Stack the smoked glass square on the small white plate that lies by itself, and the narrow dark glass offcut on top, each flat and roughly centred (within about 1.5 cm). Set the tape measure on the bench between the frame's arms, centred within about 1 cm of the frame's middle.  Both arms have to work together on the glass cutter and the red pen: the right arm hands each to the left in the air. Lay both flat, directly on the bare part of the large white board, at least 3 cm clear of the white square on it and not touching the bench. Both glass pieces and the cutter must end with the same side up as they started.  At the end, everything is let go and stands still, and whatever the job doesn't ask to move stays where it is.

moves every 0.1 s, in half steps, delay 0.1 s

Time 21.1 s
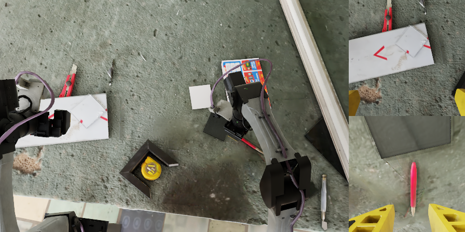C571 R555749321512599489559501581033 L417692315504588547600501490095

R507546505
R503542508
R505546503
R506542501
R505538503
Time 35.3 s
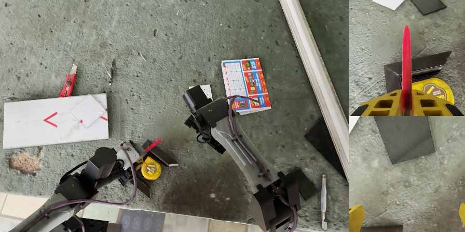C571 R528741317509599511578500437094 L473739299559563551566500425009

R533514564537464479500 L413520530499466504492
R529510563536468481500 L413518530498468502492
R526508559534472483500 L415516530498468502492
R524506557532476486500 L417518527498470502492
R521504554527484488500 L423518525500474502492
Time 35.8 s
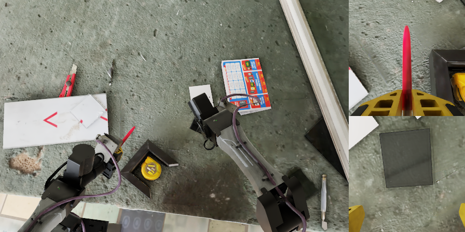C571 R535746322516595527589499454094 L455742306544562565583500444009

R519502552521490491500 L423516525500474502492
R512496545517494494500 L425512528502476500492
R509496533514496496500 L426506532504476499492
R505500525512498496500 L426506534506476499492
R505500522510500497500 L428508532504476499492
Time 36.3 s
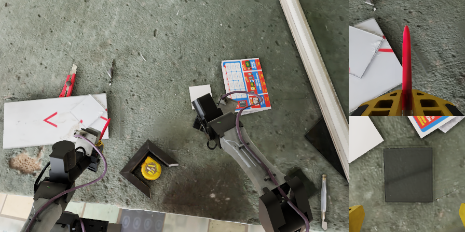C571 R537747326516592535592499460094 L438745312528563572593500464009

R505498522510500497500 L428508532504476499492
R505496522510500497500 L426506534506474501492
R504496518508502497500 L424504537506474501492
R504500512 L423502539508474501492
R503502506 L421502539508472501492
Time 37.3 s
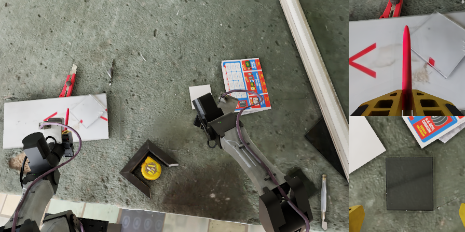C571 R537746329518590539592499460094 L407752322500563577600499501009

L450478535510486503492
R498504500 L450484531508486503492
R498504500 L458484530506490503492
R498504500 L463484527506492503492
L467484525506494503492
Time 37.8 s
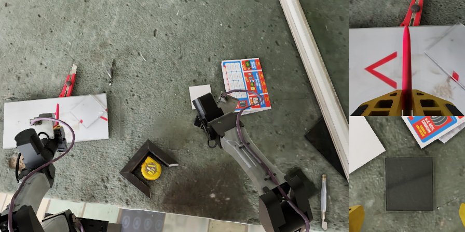C571 R538746329518590539592499460094 L400751326494562579600499508009

L471486522506496503492
L478486519506498501492
L480486519
L481486521
L479486521
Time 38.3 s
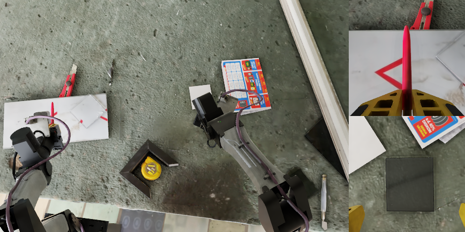C571 R537747329518590539592499460094 L396751327492561579599498511009

L484488518
L490488515
L494488515
L494488515
L494488513
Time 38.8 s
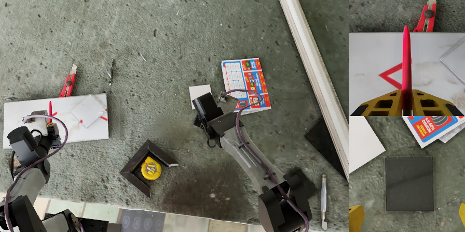C571 R537747329518590539592499460094 L395751328492560579599498512009

L492488513
L494490513
L495494509
L498498502
hold
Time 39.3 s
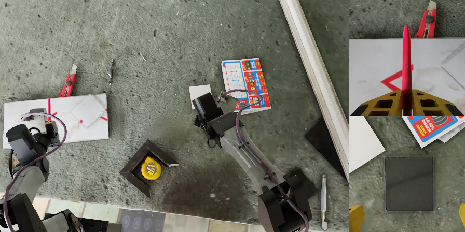C571 R537747329518590539592499460094 L394750330492559580599499511009

hold
R498512498 L498510500
R498524498 L496520501
R498546500 L496534501498502500492
R500564502 L498542498
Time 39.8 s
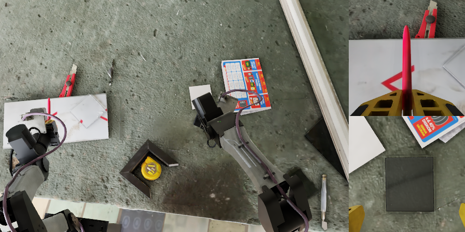C571 R537747329518590539592499460094 L393751330492559580599499510009

R500556502 L501534496
R501550508500502502500 L505532491
R502540514 L505528491
R506540513 L505530489
R509542509 L505530489
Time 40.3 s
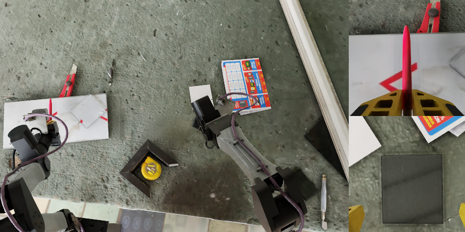C571 R537756330518591538591498459094 L393755331493559581600500510009

R509538507 L505528489
R507532507 L505524489
R505524505 L506522487
R505522503 L506522485
R506524503 L506524485
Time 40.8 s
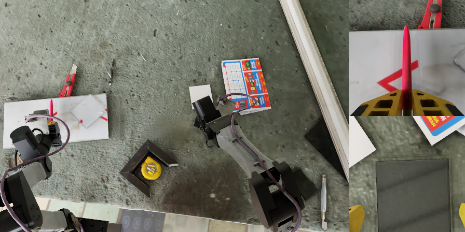C571 R538761332518591538591499458094 L393758332492558581600500509009

R506524501 L506524485
R508524499 L508522485
R508522499 L508518485
R506520497 L508518485
R506518497 L508520483
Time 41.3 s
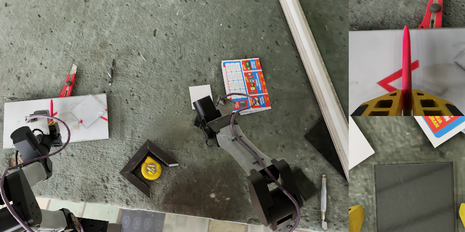C571 R538763333518591538591500458094 L393758332492558581600500509009

R505516495 L508520483
R505514493 L506518487
R505514493 L503510494
R505514493 L502504498
R505510495
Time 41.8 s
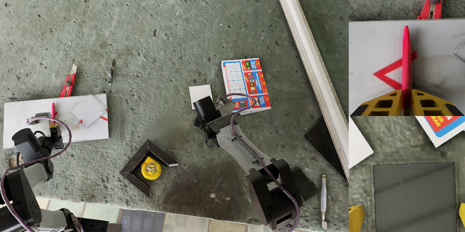C571 R539764333518591538591500458094 L393760330493559580600499509009

R504506499
R502502500
hold
hold
hold
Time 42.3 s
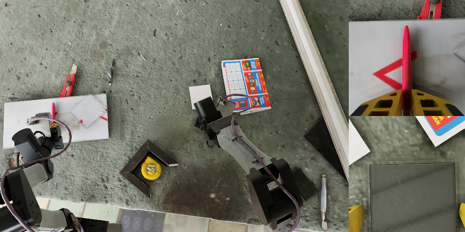C571 R539765333518591539591500459094 L393760330493559580600499509009

hold
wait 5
R502502498500502500476 L500500498500500500522
R501502496500502500476 L500500498500500500522
R501500496498502498486 L500500498500500500517
R503502495498502498491
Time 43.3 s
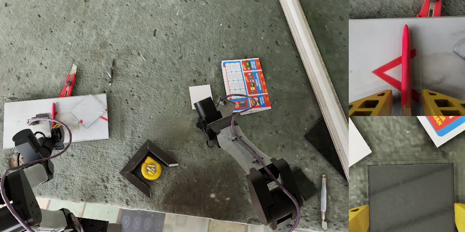C571 R539765333517590539591501459080 L394761330493560580600499509029

R503502495498500498491
R503500495498500498491
R502484498 L499480504
R500466500 L497464508
R495438509498494498490 L497432508
R491412519500488500490 L495402511
R474412548506472503490 L497394494
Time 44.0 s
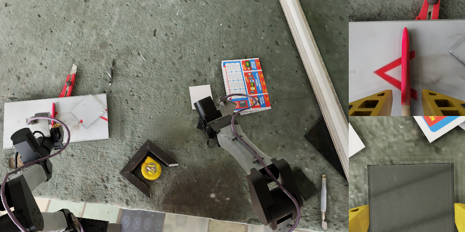C571 R540763331519592534591496459080 L394756330493560580600499509029

R461420572511458507490 L500408472
R453442585513450506490 L505444451494500497500
R448464592511444507490 L507466445491502495500
R445486588509444505490 L509478450494504497500
R447492584507444505490 L510482456495504497500
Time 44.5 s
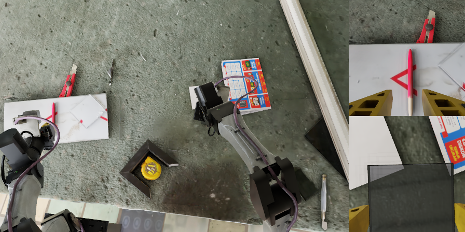C571 R535755341510592537598497481080 L393741324491558581599500511029

R457482566509458507490 L512490470496506499500
R460476564513464508490 L511496476496506499500
R462474560513468508490 L509500481496504499500
R464476561513472508490 L507496481
R466480559513478508490 L506494487
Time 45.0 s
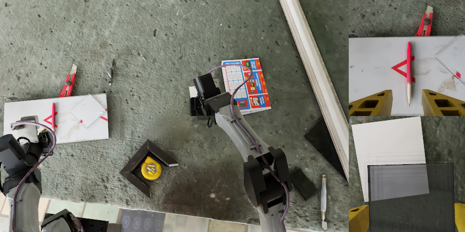C571 R529759348501593536600497504080 L394739319492560580599499511029

R471480550513486508490 L505494493
R474480546513490508490 L503498495
R474478546515492508490 L504496497
R476480544515494508490 L502496498
R477482541515496508490 L502496500
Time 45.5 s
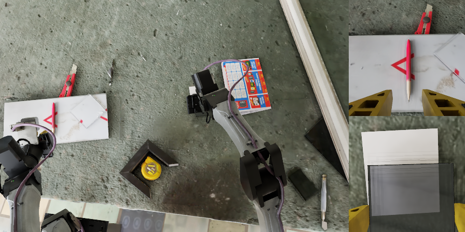C571 R527761352499594535599497510080 L394739318492560579599499511029

R479480539515496508490 L502494500
R479474539515496508490 L502496500
R479472539517496510490 L502496500
R479472539517496510490
R479472537515496510490
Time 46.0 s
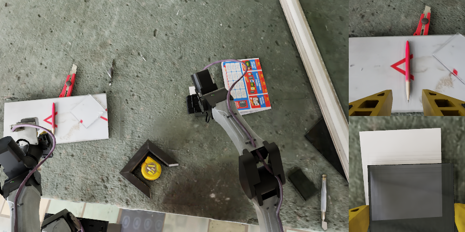C571 R527763352499594535599497511080 L394738318493559580600499509029

R479472537515496508490
R481474535515498508490
R486478528513498506490
R492486515509498505490
R497490506
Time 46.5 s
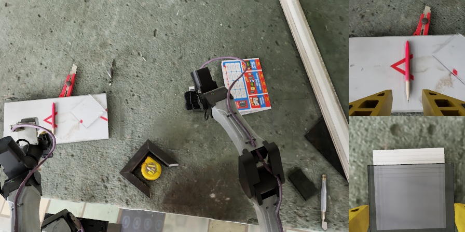C571 R525760356496592540599500512080 L394738318493559580600499509029

R499492504
R502494500
R502496498
R502496498
R502496498
R502496498
R502496498
R502496498
R502496498
R502496498
R502496498
R503498506
R506502511
R504508518
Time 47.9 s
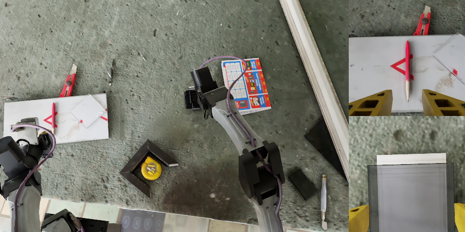C571 R525760357494591541599500513080 L394738318493559580600499509029

R503516522
R498526518
R497544508
R496552503494498499490
R496548503
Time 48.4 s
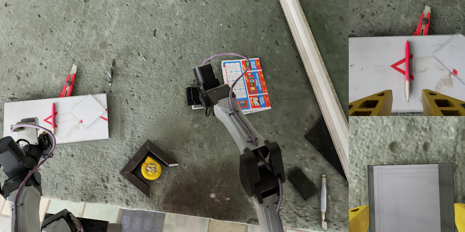C571 R526759360494590543599501512080 L394738318493559580600499509029

R496540503
R498538502
R500540498494500497516
R500540498494500497516
R500540498494500497512
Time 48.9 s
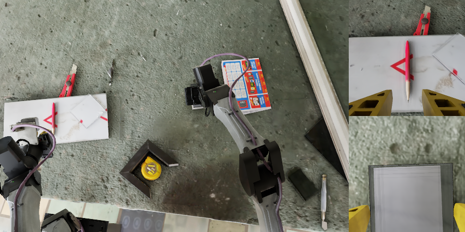C571 R525759360494590544599501512088 L394738318493559580600499509029

R500540498494500497500
R499536496494500497500
R500520498
R495478505
R489452510
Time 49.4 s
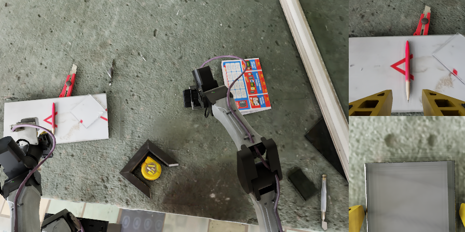C571 R525764360494591541599501512094 L394738318493559580600499509029

R500416498
R514394482
R544420452488502498500
R564430435486504498500
R579434429488504500500
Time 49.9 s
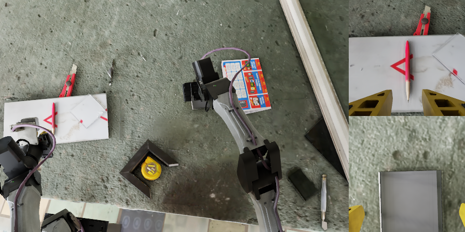C571 R526754361495591541599501512094 L394738318493559580600499509029

R563446445492504501500
R557460446492502501500
R555474442488502502500
R563482429484502502500
R551474445490502503500
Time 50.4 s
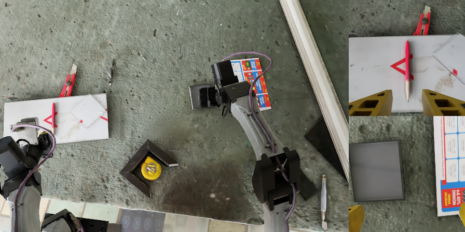C571 R540750351497594534600500507094 L394738318493559580600499509029

R555470444492504503460
R556470440490502503460
R565474431488504504460
R551474445490502503481
R552476440490502501490
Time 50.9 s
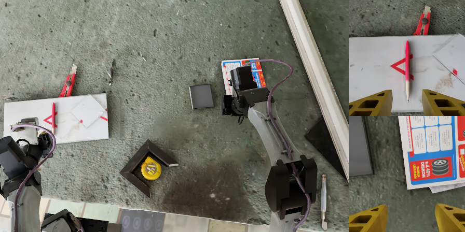C571 R553749343499596528600501502042 L394738318493559580600499509029

R552478436488502502500
R562482423484502502500
R552478436488502504500
R554480436488502504500
R551482432486500504500
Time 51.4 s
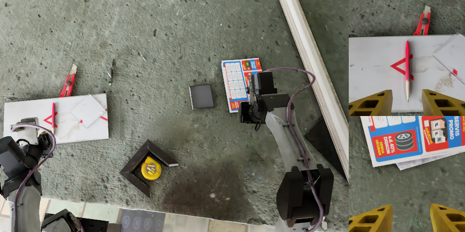C571 R565748335500598522600501498037 L394738318493559580600499509029

R549484429484500504500
R557482426484502502500
R558482423484502502500
R560484419482502502500
R561484417482502504500
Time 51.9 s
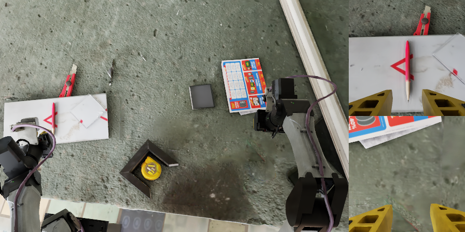C571 R577747326500599514600501494037 L394738318493559580600499510029

R561486417482502504500
R557486416482502504500
R555486416482500504500
R555486416480500505500
R555486414480500505500
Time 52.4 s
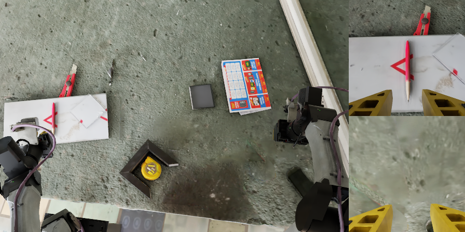C571 R592747315500600506599500488037 L394738318493559580600499510029

R555486414480500505500
R553486412480500505500
R553484414480500505500
R553486414480500505500
R553486412480500503500
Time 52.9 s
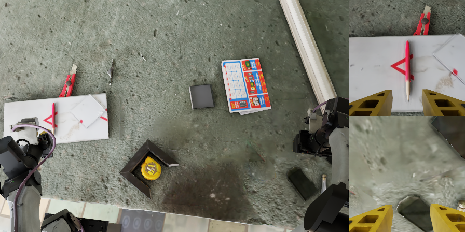C571 R607747305498600497599501483037 L394738318493559580600499510029

R551486416480500503500
R546486421480500503500
R526486438484498504500
R521486445486496504500
R518486453488496504500
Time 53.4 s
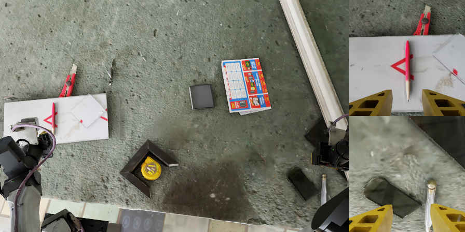C571 R619747294498600491598500480037 L394738318493559580600499510029

R518486455491496505500
R517488459491498505500
R509490462491496505500
R504492467491496505500
R500492468491496505500
